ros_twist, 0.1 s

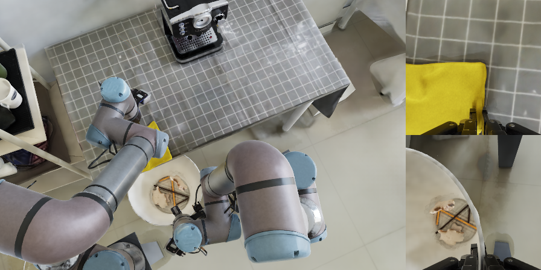R 48 67 660, 23 1 -97, -97 -5 -23, 5. L 394 60 761, -10 0 -99, 99 1 -10, 9. Camera -28 20 1983, 23 -12 -96, -47 -88 0

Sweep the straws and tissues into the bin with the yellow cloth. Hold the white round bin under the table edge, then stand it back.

right_twist: {linear: {x: 0.000, y: 0.000, z: 0.000}, angular: {x: 0.00, y: 0.00, z: 0.00}}
right_gripper: {position: 0.000}
left_twist: {linear: {x: -0.044, y: -0.003, z: 0.000}, angular: {x: -0.01, y: 0.06, z: -0.02}}
left_gripper: {position: 0.000}
